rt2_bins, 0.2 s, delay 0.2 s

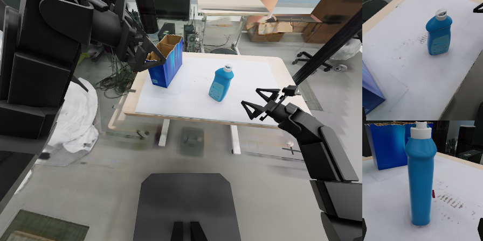R 537 -261 126, 77 63 -9, 64 -77 2, 99. L 533 101 320, 47 -64 -61, -85 -52 -11, 100. Base. Camera 219 26 485, 50 0 -87, 0 -100 -1

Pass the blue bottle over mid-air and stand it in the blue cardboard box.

0 130 130 126 128 129 128 2 130 127 128 133 127 125 2 128 128 128
